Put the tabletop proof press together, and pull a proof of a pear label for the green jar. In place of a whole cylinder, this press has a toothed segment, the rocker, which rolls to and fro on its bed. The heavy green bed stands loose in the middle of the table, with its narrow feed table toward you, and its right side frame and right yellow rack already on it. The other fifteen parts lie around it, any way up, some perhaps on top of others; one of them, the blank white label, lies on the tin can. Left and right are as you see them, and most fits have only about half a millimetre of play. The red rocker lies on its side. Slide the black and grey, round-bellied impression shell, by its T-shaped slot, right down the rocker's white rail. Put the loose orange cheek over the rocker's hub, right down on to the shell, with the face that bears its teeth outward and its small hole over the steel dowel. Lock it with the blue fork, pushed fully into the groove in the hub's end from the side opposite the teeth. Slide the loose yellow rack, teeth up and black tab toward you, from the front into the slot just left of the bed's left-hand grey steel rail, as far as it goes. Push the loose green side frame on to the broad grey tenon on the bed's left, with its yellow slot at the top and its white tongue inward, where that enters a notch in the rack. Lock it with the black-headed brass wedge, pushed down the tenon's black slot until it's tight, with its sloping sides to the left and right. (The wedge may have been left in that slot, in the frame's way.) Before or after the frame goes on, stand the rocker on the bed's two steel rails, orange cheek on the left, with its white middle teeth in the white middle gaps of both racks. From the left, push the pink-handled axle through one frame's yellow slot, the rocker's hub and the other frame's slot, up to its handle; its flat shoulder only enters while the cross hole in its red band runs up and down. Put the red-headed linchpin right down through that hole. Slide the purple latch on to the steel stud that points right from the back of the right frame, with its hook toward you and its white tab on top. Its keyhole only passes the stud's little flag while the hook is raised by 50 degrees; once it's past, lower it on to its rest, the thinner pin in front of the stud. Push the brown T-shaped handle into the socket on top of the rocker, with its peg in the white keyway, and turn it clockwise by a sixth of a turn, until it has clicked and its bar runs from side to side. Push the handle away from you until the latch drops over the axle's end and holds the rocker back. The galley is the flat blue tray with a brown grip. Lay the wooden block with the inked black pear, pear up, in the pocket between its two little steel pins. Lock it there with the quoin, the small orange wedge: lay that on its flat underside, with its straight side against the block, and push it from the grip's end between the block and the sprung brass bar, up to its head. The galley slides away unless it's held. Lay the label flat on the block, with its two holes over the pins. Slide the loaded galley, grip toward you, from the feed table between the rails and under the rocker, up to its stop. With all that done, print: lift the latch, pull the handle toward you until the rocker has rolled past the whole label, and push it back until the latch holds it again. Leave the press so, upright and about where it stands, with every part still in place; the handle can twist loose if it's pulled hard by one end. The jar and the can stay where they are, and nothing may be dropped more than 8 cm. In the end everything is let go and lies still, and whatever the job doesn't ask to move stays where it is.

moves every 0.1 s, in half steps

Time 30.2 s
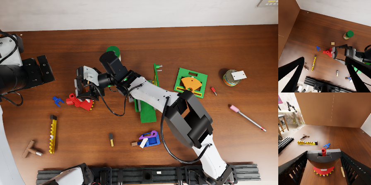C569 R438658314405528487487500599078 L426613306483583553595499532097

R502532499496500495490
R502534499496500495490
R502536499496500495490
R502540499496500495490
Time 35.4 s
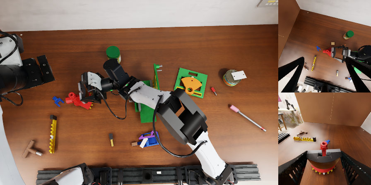C569 R438669315404526489487497599078 L426613306483583553595499532097

R506594493489498490500
R507592492489500490500
R507590492488500488500
R507592492488500488500
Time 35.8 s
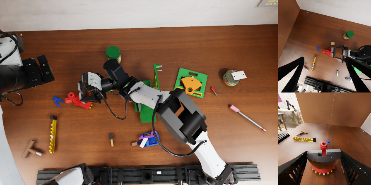C569 R438669315404525488487496599078 L426613306483583553595499532097

R507590492489500485500
R507592492487500486500
R508590494490500487500
R508588494490500487500
R509586491487500486500
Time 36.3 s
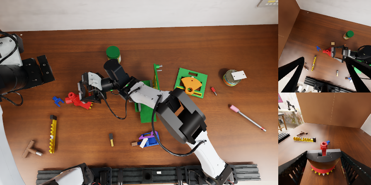C569 R438669315404524488486496599078 L426613306483583553595499532097

R509586491487500486500
R510584493489500485500
R510584493488502484500
R508580494489502485500
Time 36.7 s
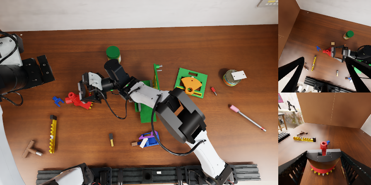C569 R438669315404523487486495599078 L426613306483583553595499532097

R509580496489502485500
R508578494489502485500
R508578494489502485500
R510576493489502485500
R510576493487502486500
R510576493487502486500
R510576493487502486500
R510578493486502484500
R510578493486502484500
R508576494489502485500
R508576494489502485500
R510576493487502486500
R510576493487502486500
R500500500500500500500
hold
R500504500
R500504500
R500504500496500497500
R498504501496500495500
R498502501494500492500
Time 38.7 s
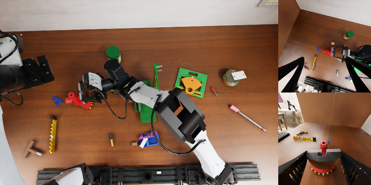C569 R439671315404526487486498599078 L426613306483583553595499532097

R496498502494500492500
R491480504
R489470505504498505500
R489470505503498505500
